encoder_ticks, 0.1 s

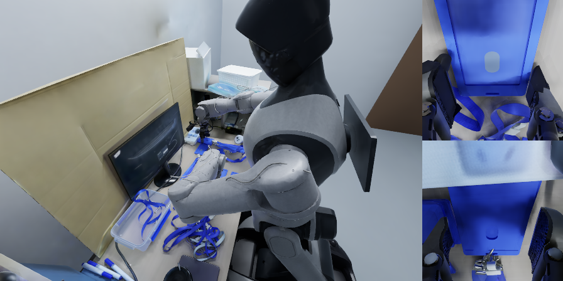R joints -22 -48 16 -37 -13 -4 68, 476 -467 22, 0 -1 -100, 0 -100 1, 76. L joints 22 -85 14 -85 32 -2 -71, 260 -35 17, 0 -1 -100, -100 0 0, 65. Camera 72 552 856, 26 -75 -61, -94 -33 0
1795,1501,2229,1628,1896,2004,2821,76,2300,1086,2210,1076,2410,2029,1245,65

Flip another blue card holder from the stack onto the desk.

1795,1501,2229,1630,1896,2004,2820,74,2300,1086,2211,1076,2410,2029,1246,60
